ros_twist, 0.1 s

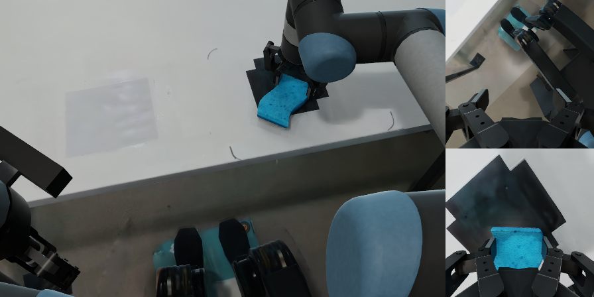R 710 -192 31, -1 0 -100, -58 -82 1, 56. L 358 235 281, 4 -8 -100, -70 -71 3, 85. Camera 142 57 860, 48 -9 -87, -18 -98 0

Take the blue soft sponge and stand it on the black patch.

right_twist: {linear: {x: 0.005, y: -0.033, z: -0.006}, angular: {x: 0.00, y: 0.00, z: -0.73}}
right_gripper: {position: 0.017}
left_twist: {linear: {x: 0.039, y: -0.021, z: -0.015}, angular: {x: -0.14, y: -0.11, z: -0.04}}
left_gripper: {position: 0.085}
